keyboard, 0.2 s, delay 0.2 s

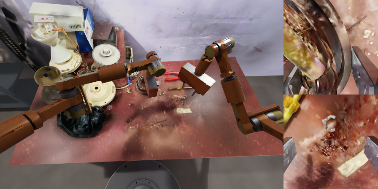R 252 640 370, 0 100 -1, 69 0 -72, 58. L 39 693 398, 0 100 0, 19 0 -98, 31. Base. Head 0 62. Camera 722, 0 88 47, 100 0 0

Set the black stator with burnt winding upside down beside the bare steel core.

R> a2 r5 s2 i1 j1 L> a4 r4 s3 j1 x31
